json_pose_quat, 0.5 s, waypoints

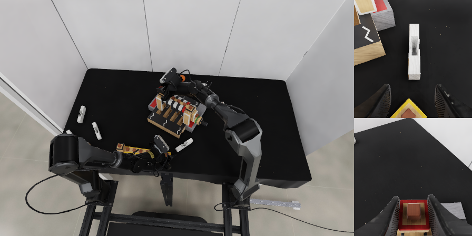R 424 53 187, 44 73 -53, 86 -51 0, 30. L 161 1 53, 46 -61 -64, -80 -61 0, 47. Camera -158 -24 922, 50 0 -87, 3 -100 2
{"right": {"position": [0.424, 0.053, 0.187], "rotation": [0.238, -0.761, -0.431, -0.422], "gripper": 0.030}, "left": {"position": [0.161, 0.001, 0.053], "rotation": [0.187, 0.812, -0.402, 0.379], "gripper": 0.047}}

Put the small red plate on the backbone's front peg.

{"right": {"position": [0.425, 0.052, 0.179], "rotation": [0.238, -0.761, -0.433, -0.421], "gripper": 0.000}, "left": {"rotation": [0.187, 0.812, -0.403, 0.378], "gripper": 0.046}}
